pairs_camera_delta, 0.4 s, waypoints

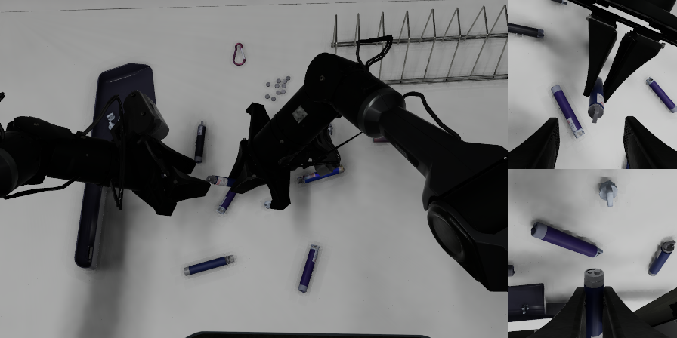R -19 18 867, -54 54 65, 20 83 -53, 12. L -84 10 832, 79 14 60, 42 58 -69, 45. Camera 863, -8 -41 -91

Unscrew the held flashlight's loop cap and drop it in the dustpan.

R: position x=+0 y=+0 z=+0 grip=-12 | L: position x=+12 y=+1 z=+1 rotation rx=+0.0 ry=+2.0 rz=+1.4 grip=+1
